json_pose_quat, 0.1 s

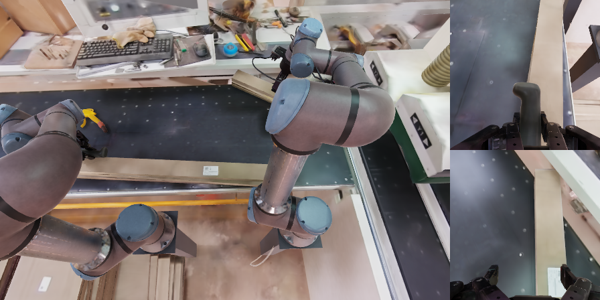R 598 -258 170, 11 17 -98, 83 -55 0, 87. L 298 544 131, 2 -40 -91, -100 -5 0, 31. Camera -154 -8 975, 47 0 -88, -3 -100 -2
{"right": {"position": [0.598, -0.258, 0.170], "rotation": [0.050, -0.876, -0.471, -0.092], "gripper": 0.087}, "left": {"position": [0.298, 0.544, 0.131], "rotation": [0.144, 0.710, -0.674, 0.149], "gripper": 0.031}}

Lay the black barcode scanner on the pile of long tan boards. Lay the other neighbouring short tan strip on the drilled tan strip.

{"right": {"position": [0.598, -0.259, 0.168], "rotation": [0.051, -0.876, -0.471, -0.090]}, "left": {"position": [0.274, 0.503, 0.122], "rotation": [0.146, 0.702, -0.682, 0.147], "gripper": 0.010}}
